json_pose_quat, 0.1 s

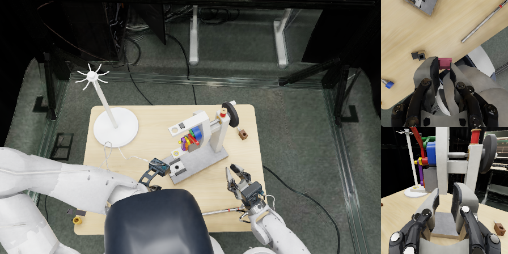R 351 -210 260, 79 53 29, 55 -83 1, 18. L 267 35 204, 23 -35 -91, -52 -83 18, 15. Camera 17 -44 1255, 44 -3 -90, -1 -100 2
{"right": {"position": [0.351, -0.210, 0.260], "rotation": [0.231, -0.568, -0.175, -0.771], "gripper": 0.018}, "left": {"position": [0.267, 0.035, 0.204], "rotation": [0.141, 0.943, -0.253, 0.161], "gripper": 0.015}}

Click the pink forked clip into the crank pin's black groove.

{"right": {"gripper": 0.019}, "left": {"position": [0.299, 0.028, 0.250], "rotation": [0.188, 0.901, -0.294, 0.256], "gripper": 0.000}}
